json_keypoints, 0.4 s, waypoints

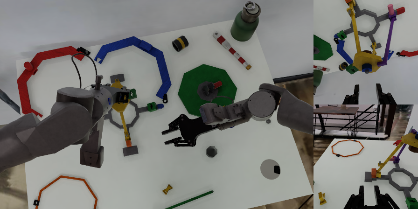R 333 -35 102, -6 94 -33, 100 7 2, 20. L 453 73 222, 48 -21 -85, 39 92 -1, 33. Camera 156 33 960, 31 -6 -95, -21 -98 0
{"right": {"points": [340.2, -148.7, 140.8, 313.3, -36.7, 101.5, 353.6, -34.1, 102.1]}, "left": {"points": [395.9, 98.8, 324.5, 463.5, 97.7, 221.9, 442.9, 49.3, 222.3]}}

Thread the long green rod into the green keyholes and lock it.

{"right": {"points": [194.9, -170.0, 139.6, 163.8, -84.1, 59.2, 203.6, -78.6, 59.7]}, "left": {"points": [396.0, 98.7, 324.5, 463.6, 98.1, 221.8, 442.6, 48.7, 222.3]}}
